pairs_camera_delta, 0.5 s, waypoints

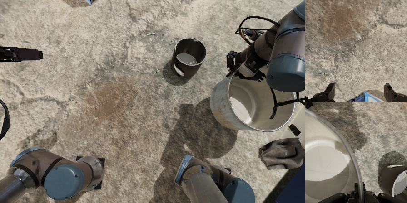R 299 -105 615, -11 24 97, -73 -68 9, 4. L -356 -132 453, 7 -26 96, -100 -3 7, 87. Camera 830, -2 -26 -96

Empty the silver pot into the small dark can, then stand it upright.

R: position x=+6 y=+40 z=+100 rotation rx=-1.7 ry=+8.6 rz=-0.8 grip=-4
